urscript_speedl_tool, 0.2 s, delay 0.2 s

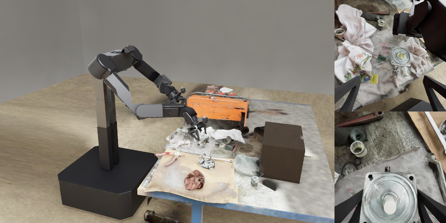R 216 784 1681, 47 82 -33, -62 4 -78, 75. L 98 674 1901, 47 61 -64, -67 -23 -71, 99. Camera 855, 0 34 94, 100 0 0

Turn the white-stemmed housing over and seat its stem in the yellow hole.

speedl(in_tool([0.062, 0.006, -0.091, 0.36, -0.02, 0.15]), a=5) # right
rq_move(167) # right
speedl(in_tool([0.019, 0.014, 0.034, -0.17, 0.06, -0.40]), a=5) # left
rq_move(0) # left
